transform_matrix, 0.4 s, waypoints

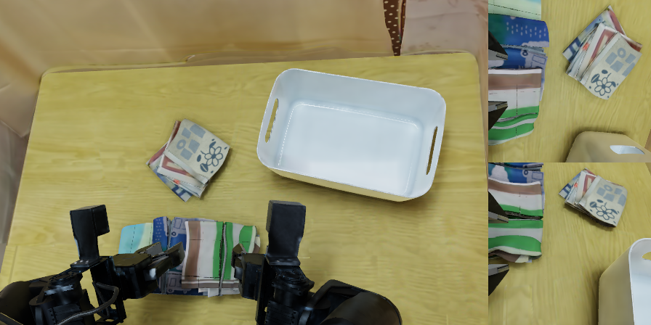R 219 14 110, 24 48 -85, 30 -86 -40, 44. L 164 158 119, 53 -12 -84, 32 -89 33, 44. Camera 218 -135 860, 18 29 -94, 38 -90 -20
right matrix: 0.922 0.305 0.238 0.219 0.162 -0.864 0.478 0.014 0.351 -0.402 -0.846 0.110; gripper: 0.044
left matrix: 0.787 0.322 0.526 0.164 0.442 -0.889 -0.117 0.158 0.430 0.325 -0.842 0.119; gripper: 0.044

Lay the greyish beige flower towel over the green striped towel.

right matrix: 0.951 0.001 0.311 0.281 -0.131 -0.905 0.405 0.096 0.282 -0.426 -0.860 0.109
left matrix: 0.923 0.002 0.384 0.279 0.133 -0.940 -0.315 0.252 0.360 0.342 -0.868 0.109
